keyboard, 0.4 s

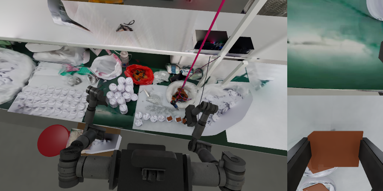R 355 1239 313, -17 98 -11, -2 -11 -99, 40. L -344 1194 434, 2 100 0, 100 -2 -7, 80. Camera 1289, 1 92 40, 100 -1 0

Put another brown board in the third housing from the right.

R> a137 f5 w18 i8 q29 l4 x4
